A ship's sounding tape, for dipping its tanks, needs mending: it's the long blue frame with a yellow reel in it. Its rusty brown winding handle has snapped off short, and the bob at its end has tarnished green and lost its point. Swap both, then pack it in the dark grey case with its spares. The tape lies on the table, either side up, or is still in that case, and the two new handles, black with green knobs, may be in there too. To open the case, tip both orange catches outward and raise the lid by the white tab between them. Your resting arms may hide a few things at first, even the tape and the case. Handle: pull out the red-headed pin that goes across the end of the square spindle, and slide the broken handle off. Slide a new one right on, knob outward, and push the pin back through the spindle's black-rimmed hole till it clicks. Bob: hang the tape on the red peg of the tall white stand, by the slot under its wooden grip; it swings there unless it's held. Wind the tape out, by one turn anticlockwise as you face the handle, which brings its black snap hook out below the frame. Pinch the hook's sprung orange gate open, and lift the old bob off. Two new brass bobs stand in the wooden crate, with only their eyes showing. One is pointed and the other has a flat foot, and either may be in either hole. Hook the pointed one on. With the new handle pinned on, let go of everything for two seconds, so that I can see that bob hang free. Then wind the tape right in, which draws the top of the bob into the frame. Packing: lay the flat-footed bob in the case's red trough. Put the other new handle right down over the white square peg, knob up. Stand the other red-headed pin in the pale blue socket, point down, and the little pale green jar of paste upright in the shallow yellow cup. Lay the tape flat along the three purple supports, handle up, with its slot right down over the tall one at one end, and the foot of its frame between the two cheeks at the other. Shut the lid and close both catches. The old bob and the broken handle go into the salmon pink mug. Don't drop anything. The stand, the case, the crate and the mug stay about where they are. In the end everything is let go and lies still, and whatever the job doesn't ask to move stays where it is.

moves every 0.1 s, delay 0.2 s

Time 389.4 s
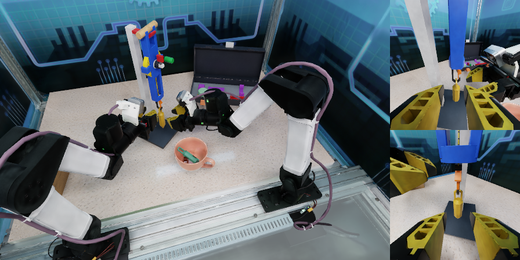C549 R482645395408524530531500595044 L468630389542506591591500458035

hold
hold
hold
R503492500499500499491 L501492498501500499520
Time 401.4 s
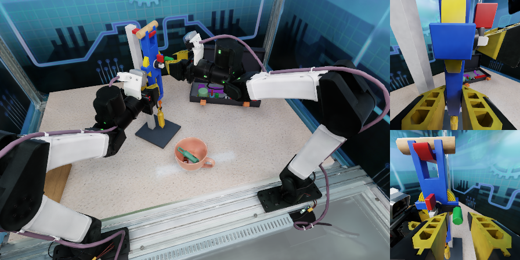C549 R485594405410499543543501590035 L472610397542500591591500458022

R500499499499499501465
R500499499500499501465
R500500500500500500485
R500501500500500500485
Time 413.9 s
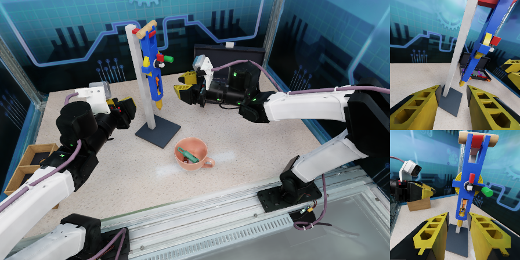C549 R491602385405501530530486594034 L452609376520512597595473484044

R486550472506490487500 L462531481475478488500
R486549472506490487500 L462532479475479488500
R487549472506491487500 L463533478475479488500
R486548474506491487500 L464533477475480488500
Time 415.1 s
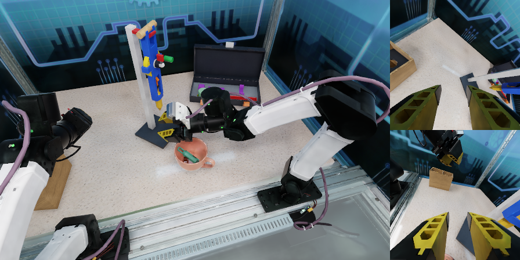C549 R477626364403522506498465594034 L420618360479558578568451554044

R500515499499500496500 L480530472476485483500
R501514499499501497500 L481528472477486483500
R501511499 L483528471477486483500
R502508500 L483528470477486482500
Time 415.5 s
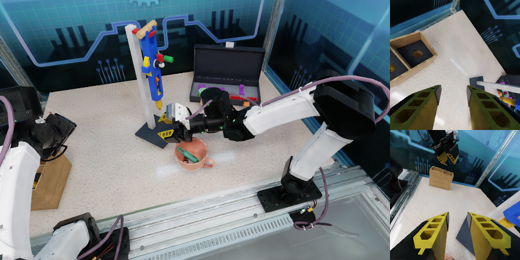C549 R477627364403523505497465594034 L410622354475574563551455573044

R502507500 L484526469477486482500
R502506500 L484525469477485482500
R501503500 L485525469477485481500
L486525468477485481500
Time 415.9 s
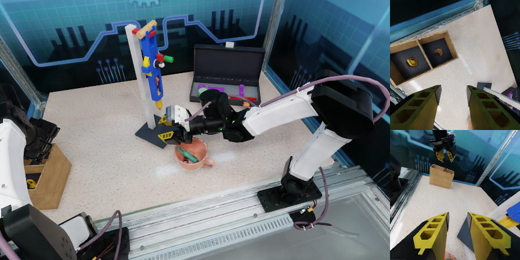C549 R477629363403524506497465594034 L400626348475586545531463588044

L487524468478484480500
L497521474482489484500
L499519474483490484500
L500518474483490485500
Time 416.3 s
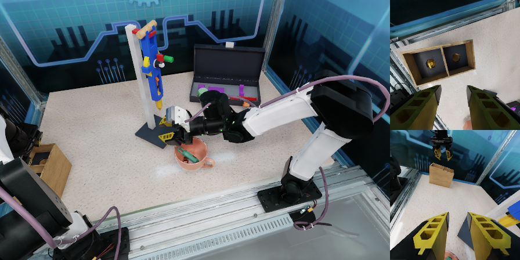C549 R477630363403525506497465594034 L391630342480594528512474596044

L496517474483489485500
L502517478485492486500
L504516478486493487500
L505515478486493488500
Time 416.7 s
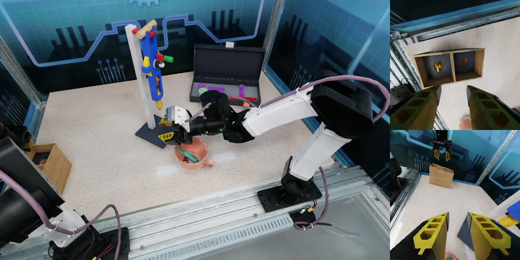C549 R477630363403524506497465594034 L386631339486597519500481598044

L504515478486493488500
L505515479486493488500
L505514478486493489500
L504514478485493489500
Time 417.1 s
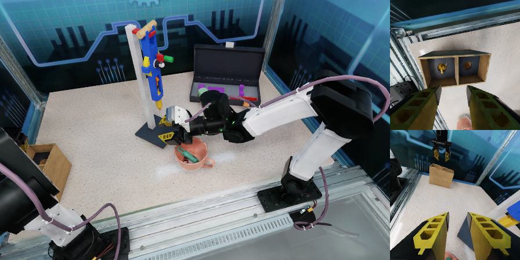C549 R477630363403524506497465594034 L384632338489598515496484599044

L504514477485494489500
L506514479486495489500
L509513480487496490500
L511511481488497491500
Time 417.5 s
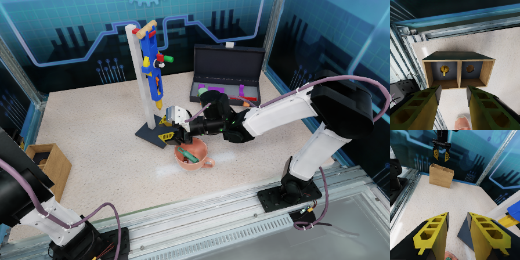C549 R477630363403524506497465594034 L382633336492599511490488599044

L511511482489497492500
L511511482489498492500
L511511483489498492500
L511510484490498492500
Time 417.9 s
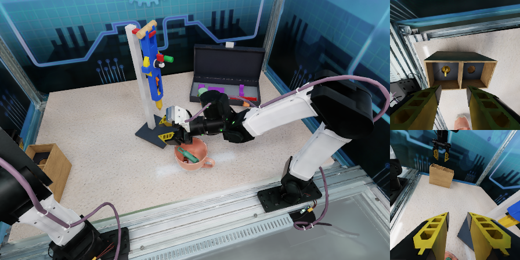C549 R477630363403524506497465594034 L382633336492599510490489599044

L509508487492498494500
L507504491495499496500
L505502494497500498500
L504502497
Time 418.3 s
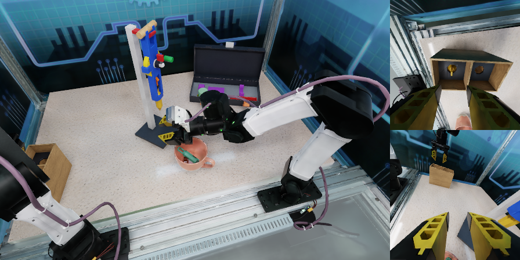C549 R477630363403524506497465594034 L383635333497600502487497599044

L502502499
L502502500
L501502500
L501502500
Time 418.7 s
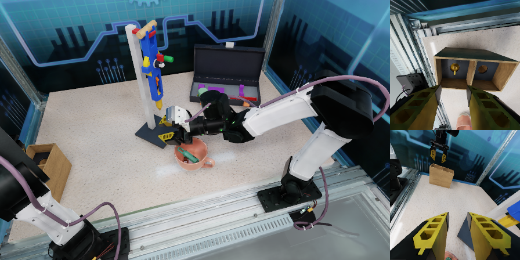C549 R477630363403524506497465594034 L384635331498600500487500599044

L501502500
hold
hold
hold
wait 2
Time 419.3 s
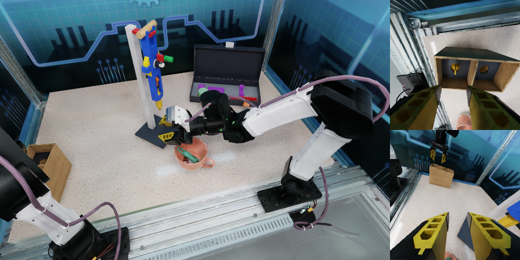C549 R477630363403524506497465594034 L384636331499600500487500599044

L500503502501501500470
L500507502501502500470
L499511502501503500484
L498511504502503501500
L496511505503504502500
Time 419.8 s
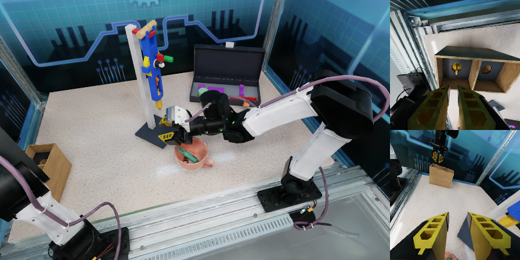C549 R477630363403524506497465594034 L385638330501600499487502599014

L496510506503505503500
L495509506503504503500
L495508506503504503500
L495507506503503503500
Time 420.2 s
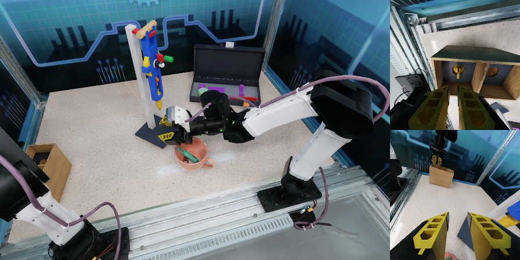C549 R477630363403524506497465594034 L386642330502600498489502599013

L495507506503503503500
L496507506503503503500
L496507506503503503500
L496507506503503503500
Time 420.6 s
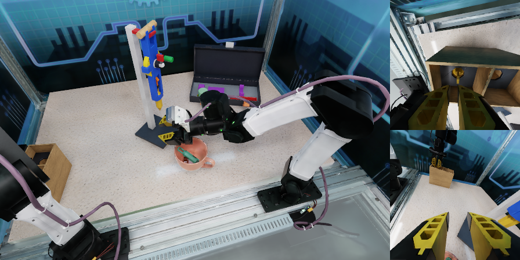C549 R477630363403524506497465594034 L386645330501600498489502599013

L495507506503503503500
L496505506503503502500
L497508505502503502500
L497511505502502502500
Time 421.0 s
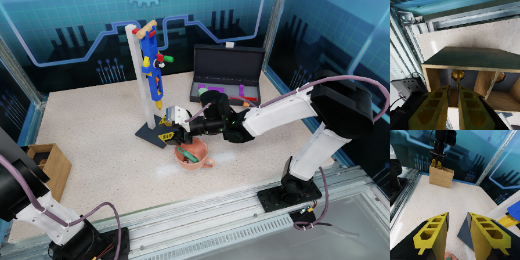C549 R477630363403524506497465594034 L386647330501600498490502599013

L497511505502502501500
L497511505502502501500
L497511505
L497511505
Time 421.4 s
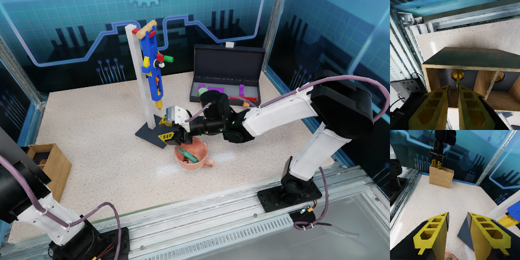C549 R477630363403524506497465594034 L386647330500600499490501599013

L497511505
L497511505
L497511505
L497511505
L497511505
L497511505
L497511505
L497511505
L497511505
L497511505
L497506505501502500504
L497501505
L497497505
L496492505
L495492506
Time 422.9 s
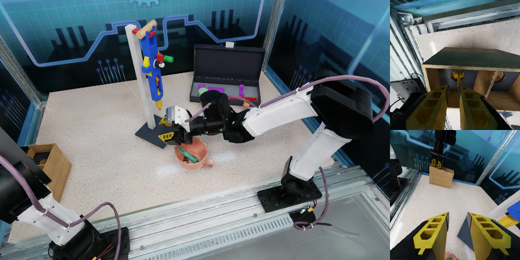C549 R477630363403524506497465594034 L386647330500600499490501599016

L495493506
L497493505
L497494504
L497494505
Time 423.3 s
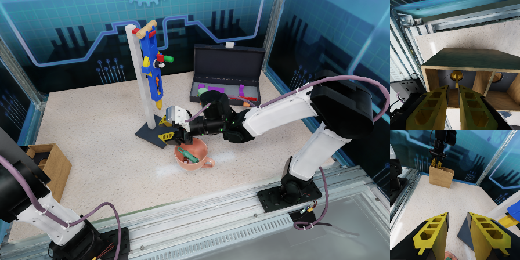C549 R477630363403524506497465594034 L385646330499600500490500599017

L497494504
L498494504
L500497502
L501499502
hold
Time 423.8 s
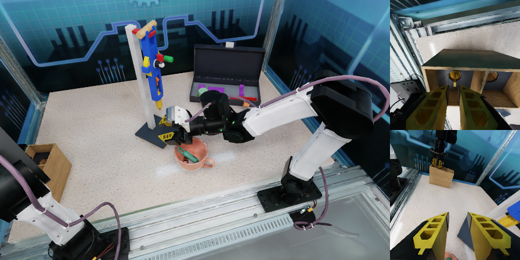C549 R477630363403524506497465594034 L384645331498600500491500600017

hold
hold
hold
L500502502
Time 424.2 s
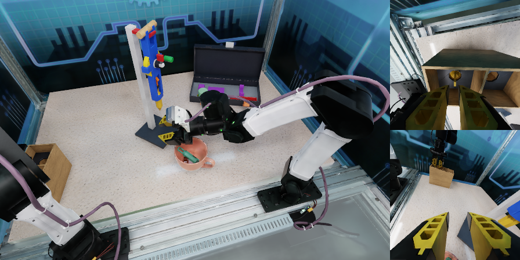C549 R477630363403524506497465594034 L384645331499600500491500600017

L500504502
L500507501
L500509501
L500511501
L500513501
L500515501
L500515501
L500513502
L500511501
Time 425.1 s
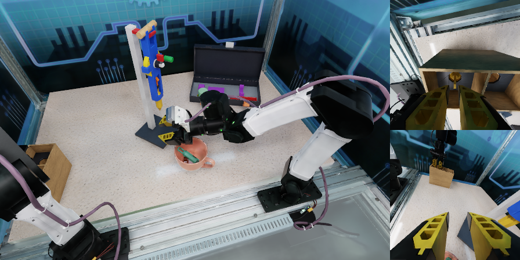C549 R477630363403524506497465594034 L384647331499600500491500600017

L500509501
L501509501
L501508501
L501508501
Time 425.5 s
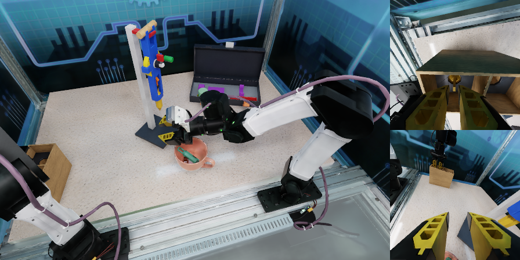C549 R477630363403524506497465594034 L384647331499600500491500600017

L501506501
L500504501
L500502501
hold
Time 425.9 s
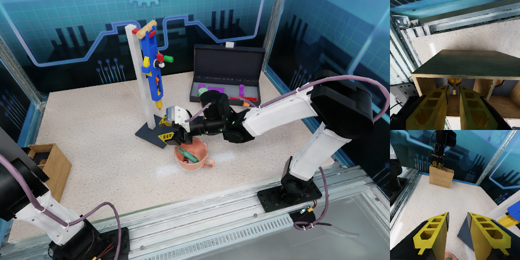C549 R477630363403524506497465594034 L384649331499600500491500600017

hold
hold
hold
L501500499500500500483
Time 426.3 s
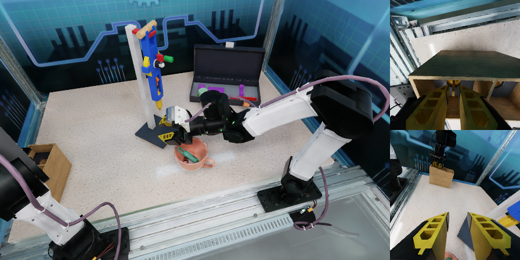C549 R477630363403524506497465594034 L384650332498600500492499600017

L501500500500500500483
hold
hold
hold
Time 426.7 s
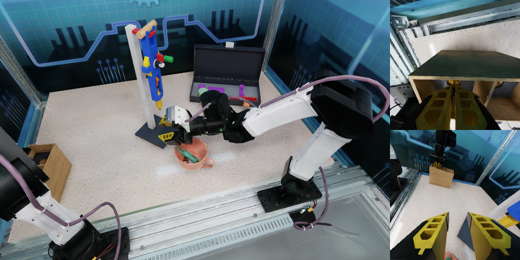C549 R477630363403524506497465594034 L384650331499600500491500600004

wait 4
R500500500500499500512 L501494500
R500500500500500500512 L501489499
R500500500500500500506 L501484499
L500478499
L500470499
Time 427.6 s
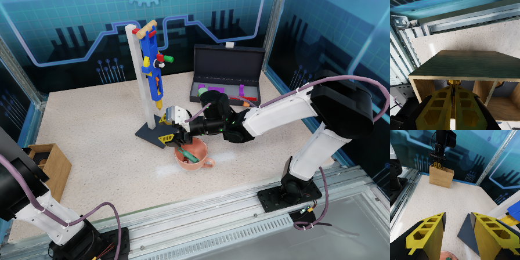C549 R477630363403524506497465594046 L384650331499600500491500600004

L499463500
L500460499
L500459498
L502459497
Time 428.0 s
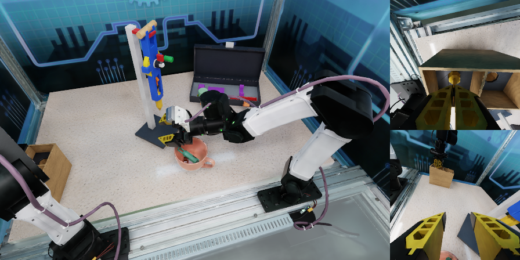C549 R477630363403524506497465594046 L384644332499600500492500600004

L501459497
L502459496501500501497
L503459496502500502497
L506460494505500505497
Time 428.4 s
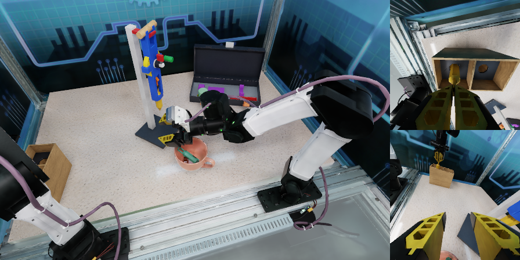C549 R477630363403524506497465594046 L384635332498600500492500600004

L507461492507500507497
L509462491508500509497
L506466493507500509497
L504469495507500509497
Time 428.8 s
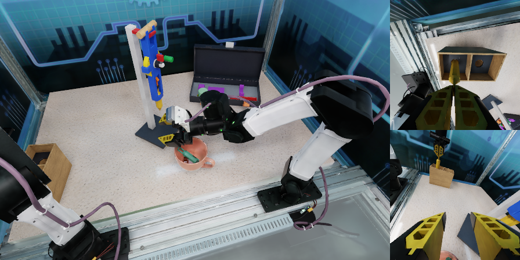C549 R477630363403524506497465594046 L385627331496600502492497600004

L502472496507500508497
L501473496507500508497
L501472496507500508497
L501472497507500509497
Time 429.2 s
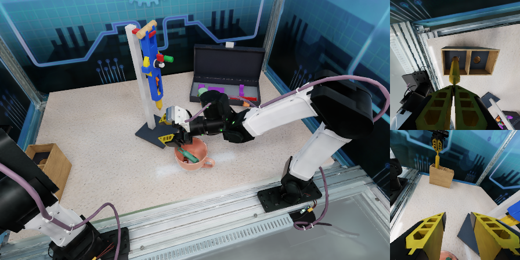C549 R477630363403524506497465594046 L387623330491599506492493599004

L501472498507500509497
L500472497507500509497
L499474497507500508497
L498477498506500507497
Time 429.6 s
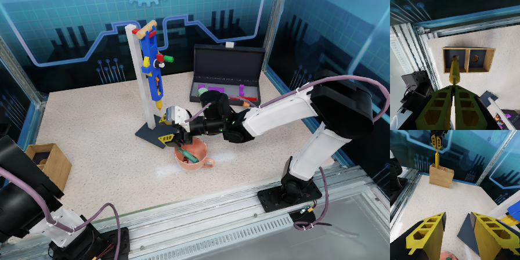C549 R477630363403524506497465594046 L389620329488599509492490599004

L498479499505500507497
L497480500505500506497
L497480500505500507497
L496480500505500507497
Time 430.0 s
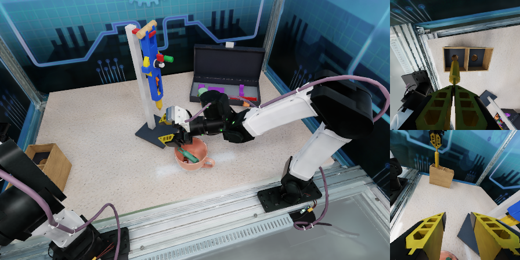C549 R477630363403524506497465594046 L389619328487599510492489599004

L497484500504500506497
L498490499502500504497
L498497499
L498501499
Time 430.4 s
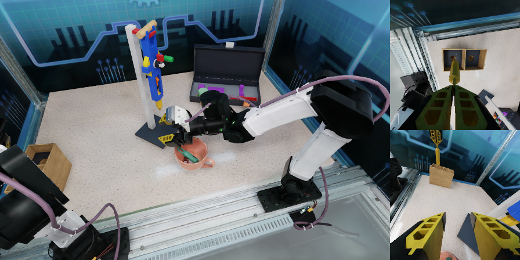C549 R477630363403524506497465594046 L389614328483597514493485599004

L497501500
L497501500
L498501500
L498501501
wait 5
L508501505
L518501510
L526501513
L530501512
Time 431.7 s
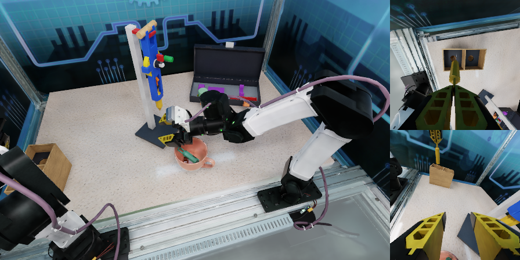C549 R477630363403524506497465594046 L390614329482597514494484599004

L530502506499495500497
L530504503498494500497
L530506502498499499497
L530508502499505499497
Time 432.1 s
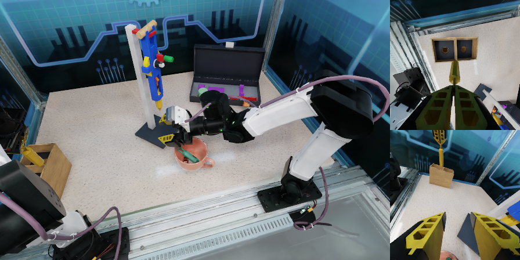C549 R477630363403524506497465594046 L399612336483597518499481598004

L528509501500511500497
L528509502501516501497
L527508506503519501497
L527507511504522501497
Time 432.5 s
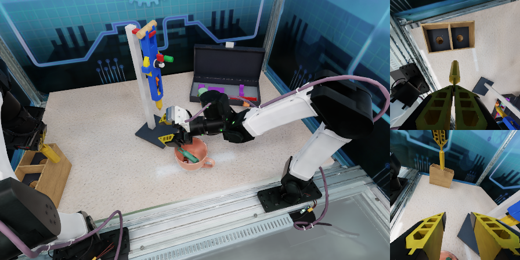C549 R477630363403524506497465594046 L408614338485597520507481598004

L528507514505524500497
L529507515506525500497
L530507515506526500497
L530506515507526500497
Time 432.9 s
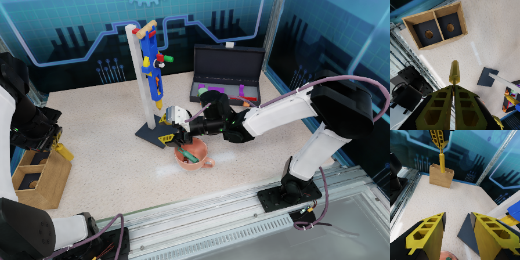C549 R477630363403524506497465594046 L416615341489596525528479594004

L531506515507526499497
L531506516507526499497
L531506516507526499497
L532506516507527499497
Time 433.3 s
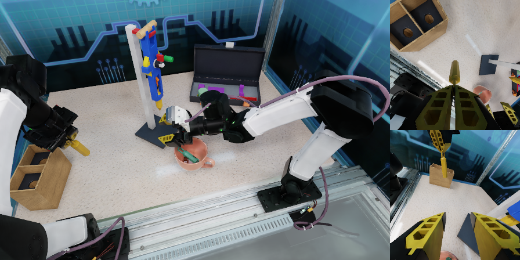C549 R477630363403524506497465594046 L424617344496595531551476583004

L532505516508527499497
L533505516508527499497
L533504517508527498497
L533504517508527498497
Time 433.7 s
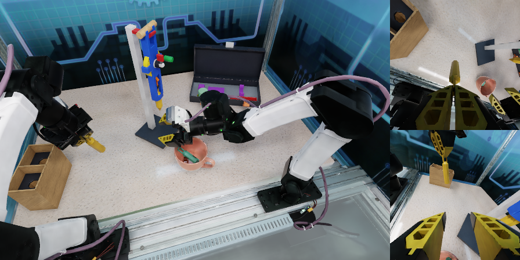C549 R477630363403524506497465594046 L432619348504594534570473566004

L533505517508527498497
L534507518507527498497
L535508518506528498497
L536508519506528497497
